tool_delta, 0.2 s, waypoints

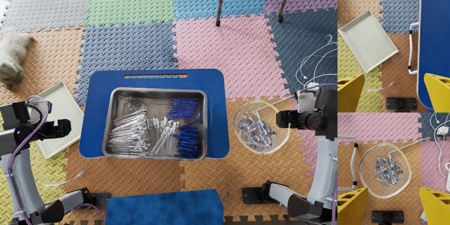R 420 812 279, -3 90 43, 100 2 2, 80. L -478 785 253, -2 89 46, 100 0 5, 93. Camera 871, -5 93 35, 100 5 0

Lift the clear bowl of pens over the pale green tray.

R448574589523513487479
